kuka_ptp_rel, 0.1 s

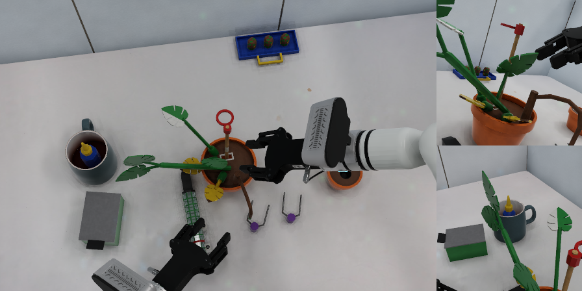R joints 28 112 -78 -73 -112 -79 112, 405 -66 155, 26 74 -62, 94 -35 -2, 39. L joints 23 -129 112 63 58 43 -57, 303 12 65, 69 -67 -27, -60 -74 29, 51. Camera 102 23 1030, 35 -4 -94, -11 -99 0

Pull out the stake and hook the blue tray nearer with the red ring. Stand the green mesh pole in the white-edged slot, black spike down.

R: PTP_REL {A1 3.86, A2 -1.31, A3 -0.04, A4 3.48, A5 0.17, A6 -0.26, A7 -0.25}
R: GRIP(38.6)
L: PTP_REL {A1 0.26, A2 2.30, A3 4.67, A4 3.50, A5 -1.94, A6 -5.80, A7 -1.62}
L: GRIP(51.1)
